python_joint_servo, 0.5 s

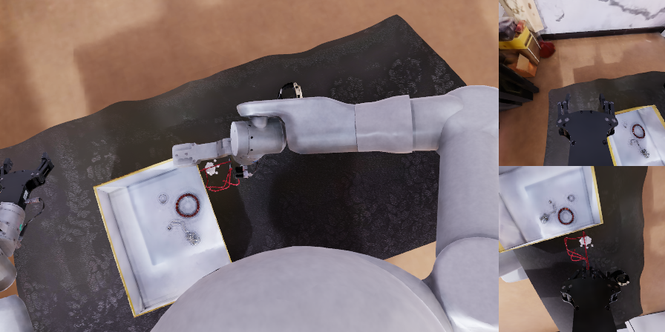R joints 57 29 -94 -96 45 63 10, 337 -36 173, 8 18 -98, 97 -23 3, 5. L joints 17 33 -12 -104 -26 39 -16, 456 365 265, 78 -15 -60, -17 -99 2, 69. Camera 142 -6 1194, 17 -6 -98, -32 -95 0
right.servo_j([0.998, 0.505, -1.647, -1.677, 0.792, 1.092, 0.183])
right.gripper.move(0.005)
left.servo_j([0.291, 0.579, -0.211, -1.818, -0.458, 0.674, -0.282])
left.gripper.move(0.069)

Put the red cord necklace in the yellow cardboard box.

right.servo_j([0.918, 0.360, -1.540, -1.652, 1.011, 1.188, -0.103])
right.gripper.move(0.000)
